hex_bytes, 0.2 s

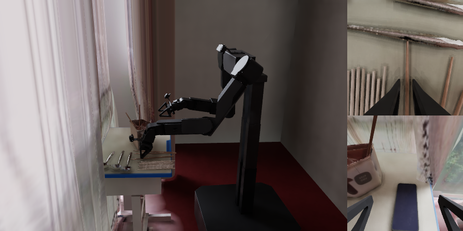R -90 716 2018, -92 38 -10, -11 -1 99, 99. L -182 839 1621, -34 94 -5, -14 0 99, 18. Camera 861, 0 34 94, 100 0 0

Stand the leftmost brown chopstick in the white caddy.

8008008008008008000247F97FD82D800800800D04
